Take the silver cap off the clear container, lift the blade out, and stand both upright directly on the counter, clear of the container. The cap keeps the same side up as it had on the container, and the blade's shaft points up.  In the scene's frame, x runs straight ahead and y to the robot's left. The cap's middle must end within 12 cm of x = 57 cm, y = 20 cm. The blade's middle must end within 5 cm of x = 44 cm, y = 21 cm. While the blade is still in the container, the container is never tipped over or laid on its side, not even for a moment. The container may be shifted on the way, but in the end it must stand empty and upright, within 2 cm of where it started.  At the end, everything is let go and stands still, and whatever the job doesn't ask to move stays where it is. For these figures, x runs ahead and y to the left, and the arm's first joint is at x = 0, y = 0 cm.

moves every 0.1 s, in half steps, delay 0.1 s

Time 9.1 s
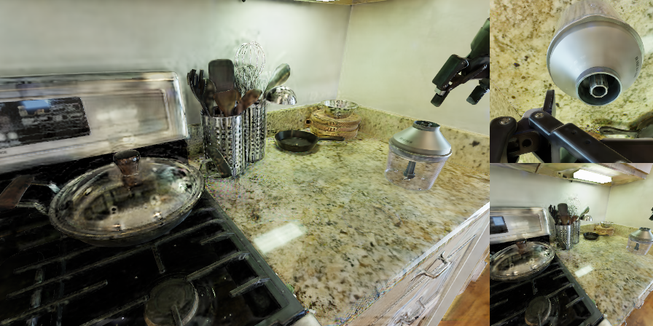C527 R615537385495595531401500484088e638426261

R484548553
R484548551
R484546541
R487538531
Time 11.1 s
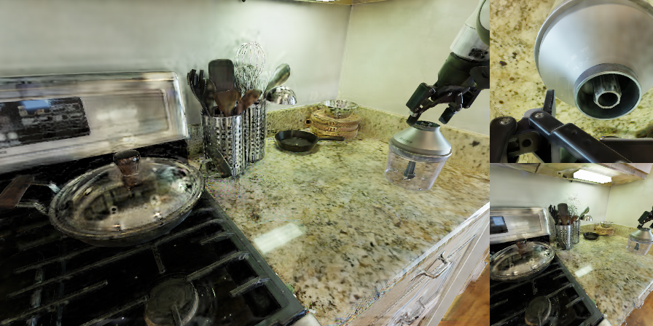C527 R612551395495595530401500484088e632427279

R501500496
R501500496
R501500496
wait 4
R500498498502500502460
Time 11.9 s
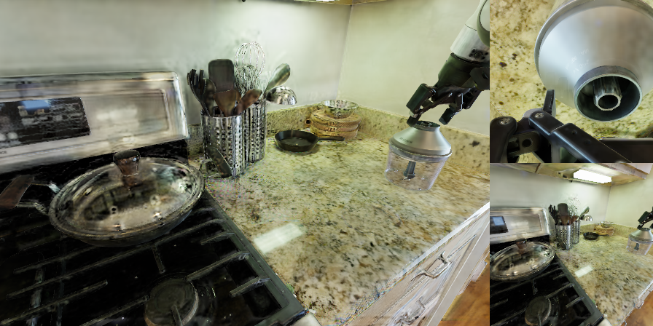C527 R612551395495595530401500484088e632427279

R500498498502500502460
R500498498500500500460
R502498498500498500460
R500498500500498500460
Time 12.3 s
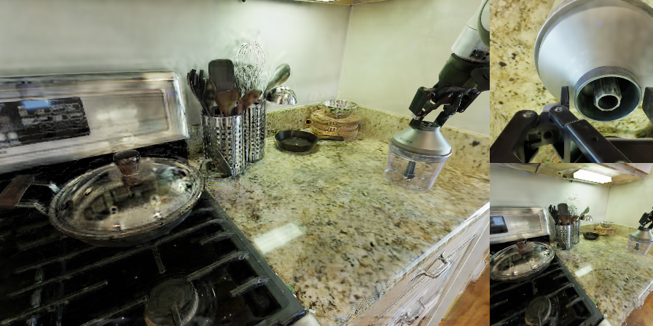C527 R612551395495595531401500484057e633427279

R500500498500500500460
R500500500500500500460
R500500500500500500460
hold
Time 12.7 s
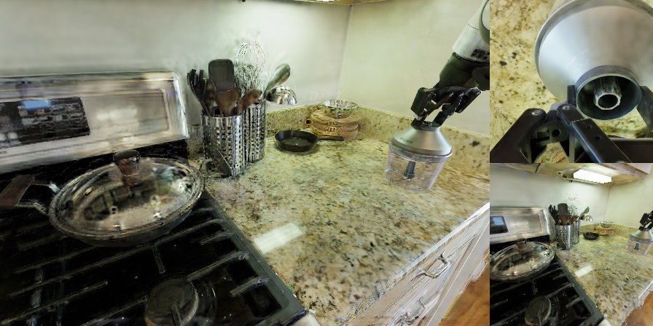C527 R613551395495595531401500484056e633427278

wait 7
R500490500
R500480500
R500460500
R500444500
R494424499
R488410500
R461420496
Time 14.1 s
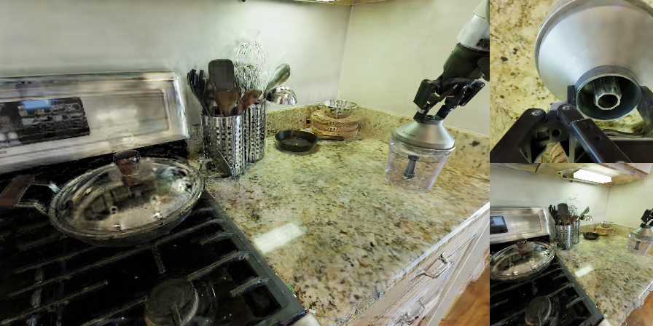C527 R612543394494595531401499483054e634426273

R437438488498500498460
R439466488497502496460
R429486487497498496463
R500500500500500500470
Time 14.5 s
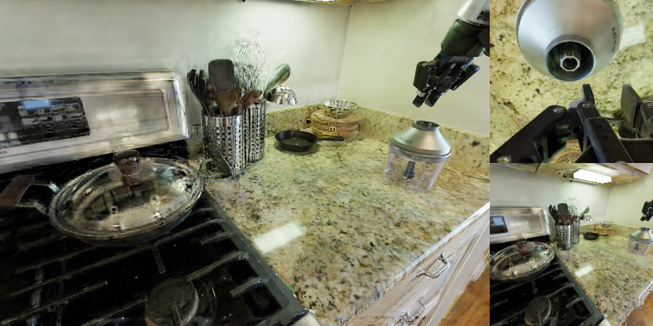C527 R603535392492594532402498480021e635426268

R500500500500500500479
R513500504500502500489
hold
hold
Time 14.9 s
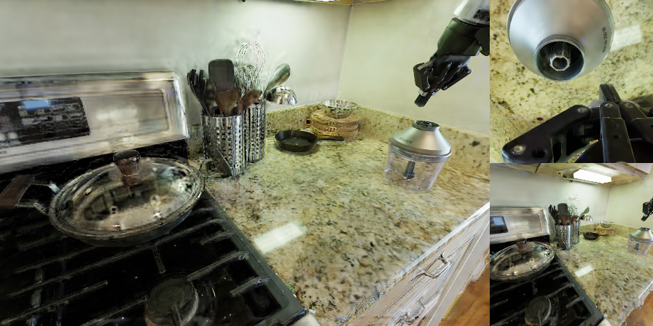C527 R602535391492594532402498480000e635426268

hold
R513512504493502497540
R525522506487502496540
R540540512479504493540
